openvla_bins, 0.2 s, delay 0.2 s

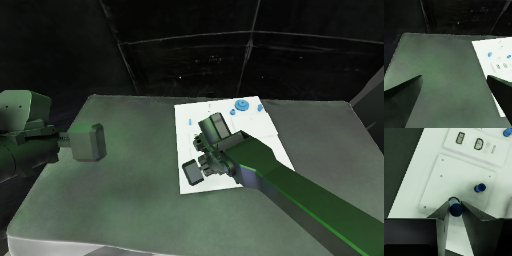R 57 107 515, -15 22 96, 90 -38 22, 13. L -238 9 341, 6 -23 97, 100 0 -6, 86. Camera 540, -4 -57 -82

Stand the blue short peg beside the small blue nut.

127 127 131 120 131 126 0 128 128 128 128 128 128 255
